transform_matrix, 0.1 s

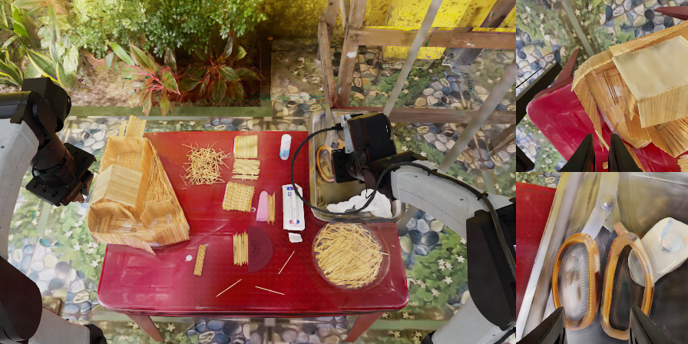R 418 -178 79, 59 12 -80, 19 -98 0, 42. L 279 345 181, 0 3 -100, 90 -44 -1, 12. Camera -52 14 856, 49 0 -87, 0 -100 0
right matrix: 0.783 0.193 0.592 0.418 0.154 -0.981 0.117 -0.178 0.603 0.000 -0.798 0.079; gripper: 0.042
left matrix: 0.442 0.897 0.000 0.279 0.897 -0.442 0.027 0.345 0.024 -0.011 -1.000 0.181; gripper: 0.012

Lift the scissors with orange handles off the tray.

right matrix: 0.777 0.171 0.605 0.422 0.131 -0.985 0.109 -0.177 0.615 -0.006 -0.788 0.076
left matrix: 0.441 0.898 0.000 0.279 0.897 -0.441 0.027 0.346 0.024 -0.012 -1.000 0.182
